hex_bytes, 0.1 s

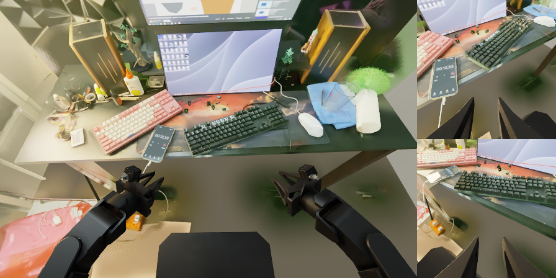R 194 505 175, -47 47 75, 84 -1 54, 28. L -151 504 174, 45 47 76, 86 1 -51, 29. Base. Camera 655, -1 86 51, 100 1 0

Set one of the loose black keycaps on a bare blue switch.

800800800800800800B49800800800800800800B2D840800800
